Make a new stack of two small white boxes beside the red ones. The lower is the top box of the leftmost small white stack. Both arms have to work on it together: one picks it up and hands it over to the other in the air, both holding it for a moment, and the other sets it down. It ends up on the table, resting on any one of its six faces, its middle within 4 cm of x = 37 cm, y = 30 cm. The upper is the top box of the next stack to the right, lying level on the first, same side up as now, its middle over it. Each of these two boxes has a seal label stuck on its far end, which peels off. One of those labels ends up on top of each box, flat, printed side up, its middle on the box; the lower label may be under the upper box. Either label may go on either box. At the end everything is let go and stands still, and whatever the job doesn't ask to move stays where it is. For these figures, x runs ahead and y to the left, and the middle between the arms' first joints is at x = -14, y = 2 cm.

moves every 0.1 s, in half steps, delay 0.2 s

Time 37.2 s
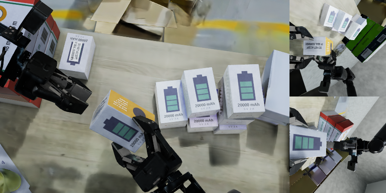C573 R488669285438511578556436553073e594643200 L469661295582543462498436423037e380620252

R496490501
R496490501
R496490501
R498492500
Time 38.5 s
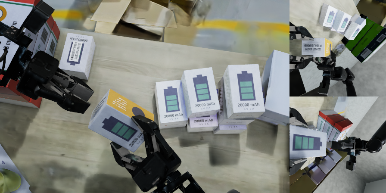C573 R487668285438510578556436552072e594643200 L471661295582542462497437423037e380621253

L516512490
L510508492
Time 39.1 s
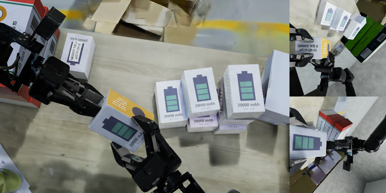C573 R487668285438510578556436552072e594643200 L475664294583541462496436423028e382623253

L494498499500500500492
L488496503500500500492
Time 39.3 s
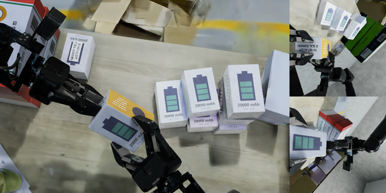C573 R487668285438510578556436552072e594643200 L475664294583541462496436423025e382623253

R499506504485498499490 L477488499511508504490
R499514506470496496490 L470482496524516507490
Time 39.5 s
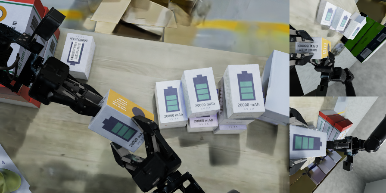C573 R487667285438509578556436552072e594643200 L475663294583541462496436423025e382623253

R500510508458492497490 L483478487539524510490
R498510511450490497490 L495480479548530512490
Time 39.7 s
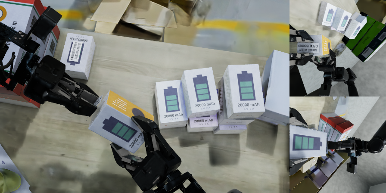C573 R487670285438517576555440558072e594643200 L472662294581544461494440420025e380621252

R499508515448492495490 L515490474550534511490
R498504517448492495490 L528500477548534512490
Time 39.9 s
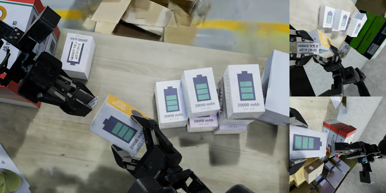C573 R487673285435532570551451570072e594643202 L471660293575554462489453412025e378617252

R496502517448490495490 L546514484548534512490
R496502519448492497490 L557524491548534512490
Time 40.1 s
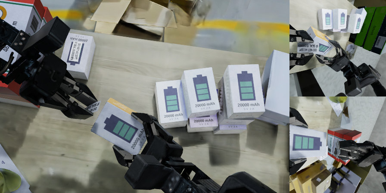C573 R487675285434547559548466581072e592644206 L472660291568564464480469407025e377615253

R497498521458494497490e454514562 L553524490539530508490
R498500519467494497490 L543520490530524506490
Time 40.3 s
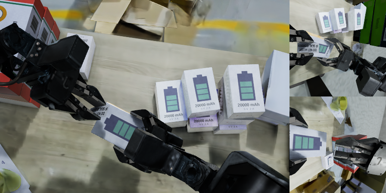C573 R487677285433562541543487589072e587646213 L478663291559576471468489406025e380617256

R496498511482496500490 L523510493515512505490
R498496509 L510500492
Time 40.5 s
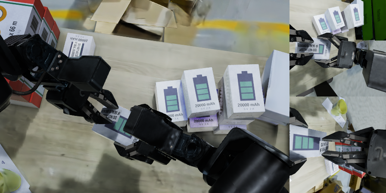C573 R487678287434567534542496591072e584646218 L481665291555579474462497408025e382618258

hold
R497502497
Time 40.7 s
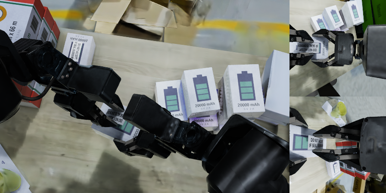C573 R487677288433568531541499591072e582647221 L484666290554581476458500409025e384619259

R497502497
R497502497
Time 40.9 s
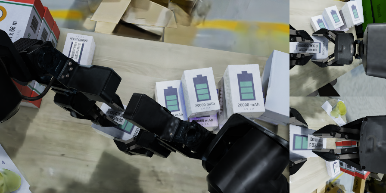C573 R487677288433568531541499591072e582647221 L484666290554581476458500409025e384619260

hold
hold
hold
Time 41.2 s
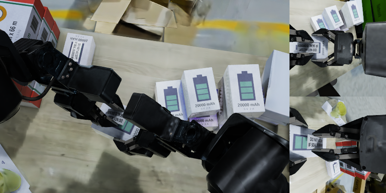C573 R487677288433568530541500591072e582647221 L484666290553581476458500409025e384619260

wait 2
L500508500
L500516500
L500522502500502498490
L502522502
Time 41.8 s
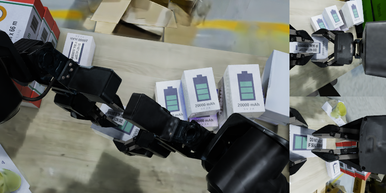C573 R487677288433568530541500591072e582647221 L484667290553581476458501409025e384619259

L500514500500500500540
L500504500500500500540
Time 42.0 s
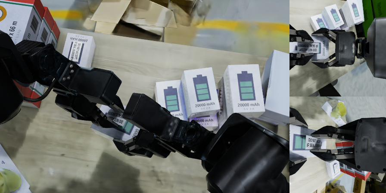C573 R487677288433568530541500591072e582647221 L484669290554581475457501410025e384620259

L500500500500500500540
L500500500500500500537
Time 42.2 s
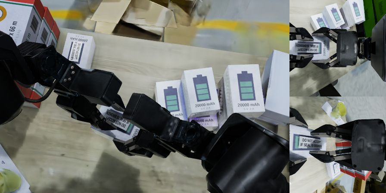C573 R487677288433568530541500591072e582647221 L484670290553581475457501410043e384620259

L500510502500500498524
L498518502500500498513
